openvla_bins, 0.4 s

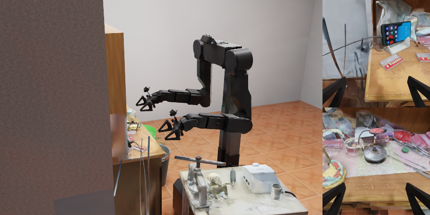R -141 -3 2119, -87 46 -15, -33 -34 88, 99. L 12 141 1707, -89 43 -17, -33 -33 88, 99. Camera 815, 0 -94 -34

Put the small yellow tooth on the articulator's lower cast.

132 126 106 143 116 103 107 136 127 127 128 128 128 253
